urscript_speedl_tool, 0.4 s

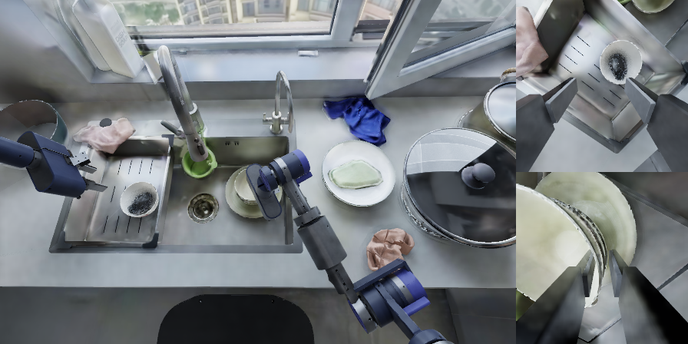R -21 874 300, -9 98 18, 42 20 -89, 16. L -454 665 291, 19 97 16, 61 1 -79, 60. Camera 965, -3 91 42, 100 3 0

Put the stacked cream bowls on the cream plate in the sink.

speedl(in_tool([0.000, 0.005, 0.024, 0.00, -0.01, 0.01]), a=5) # right
rq_move(153) # right
speedl(in_tool([0.000, 0.000, 0.000, 0.00, 0.00, 0.00]), a=5) # left
rq_move(86) # left
